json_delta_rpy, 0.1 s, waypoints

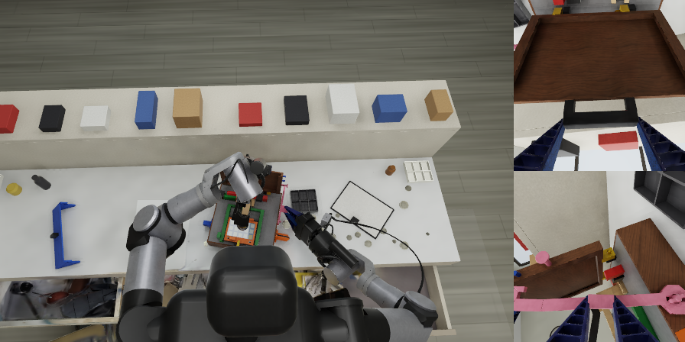R 407 -159 114, 81 52 -27, -35 8 -93, 24. L 519 -35 277, 49 -10 -87, 22 98 1, 76. Camera -1 -26 1341, 42 -2 -91, -4 -100 1

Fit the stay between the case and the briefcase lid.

{"right": {"position": {"x": 7.6, "y": -1.7, "z": -2.4}, "rotation": {"roll": 1.2, "pitch": 5.2, "yaw": 0.3}, "grip": 0.00}, "left": {"position": {"x": -0.3, "y": -0.2, "z": -0.1}, "rotation": {"roll": 0.5, "pitch": 0.3, "yaw": 0.1}, "grip": 0.34}}
